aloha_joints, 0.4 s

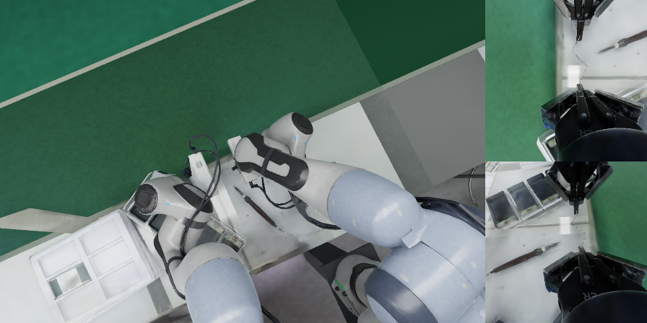R joints 4 22 11 -130 57 146 55, 501 -10 38, -1 56 -83, 100 -1 -2, 1. L joints 127 -23 -137 -134 -57 142 -55, 498 115 34, 2 -29 -96, -100 -2 -2, 1. Camera 405 8 1032, 11 -5 -99, -42 -91 0
[2.216, -0.409, -2.388, -2.337, -0.998, 2.480, -0.960, 0.01, 0.068, 0.382, 0.197, -2.270, 0.993, 2.543, 0.962, 0.01]

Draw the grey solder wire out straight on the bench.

[2.193, -0.431, -2.325, -2.313, -0.930, 2.420, -0.925, 0.00, 0.029, 0.359, 0.208, -2.315, 1.066, 2.565, 0.895, 0.00]
